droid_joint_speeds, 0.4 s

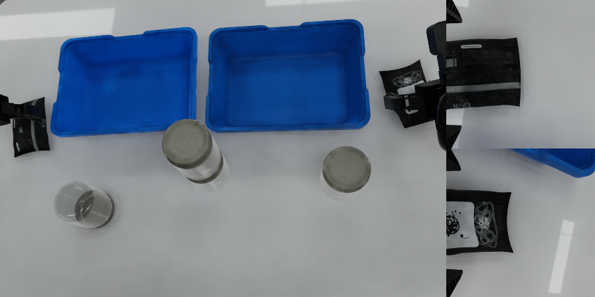R joints -18 -36 8 -74 -12 54 28, 521 -426 38, 50 13 -86, 25 -97 -1, 100. L joints -49 51 -61 -58 93 55 25, 477 421 31, 19 4 -98, 15 -99 -1, 100. Camera 148 -190 841, 30 17 -94, 3 -99 -16

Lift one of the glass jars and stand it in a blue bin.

[0.56, -0.38, -0.20, -1.08, -0.12, 0.14, 0.17, 0.00, 0.27, 0.58, 0.22, -1.15, 0.39, -0.11, 0.32, 0.00]
